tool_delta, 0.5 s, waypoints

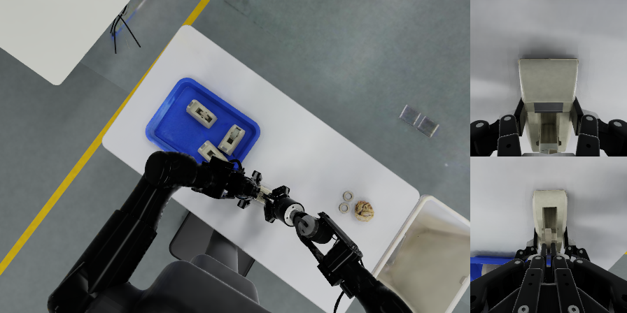R 110 899 -112, -38 90 20, -47 -1 -88, 8. L 75 973 -99, 30 94 -16, 45 1 89, 50. Camera 1003, 0 100 3, 100 0 0

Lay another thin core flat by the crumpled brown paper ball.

R493481478512498521492 L497499478500500500517
